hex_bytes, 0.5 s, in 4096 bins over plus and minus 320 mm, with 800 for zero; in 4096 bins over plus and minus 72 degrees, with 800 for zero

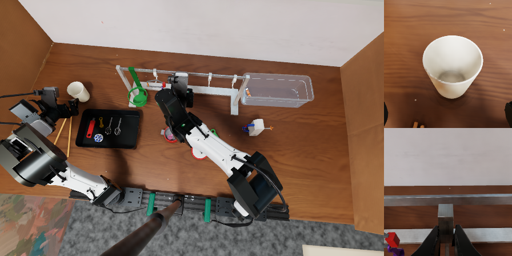R -33 622 403, 8 31 95, 100 0 -8, 11. L -540 756 402, 2 51 86, 100 0 -2, 93. Camera 871, 1 94 34, 100 -1 0

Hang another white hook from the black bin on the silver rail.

8238088928107DB7F9FFF80581F8CA7F780680300F
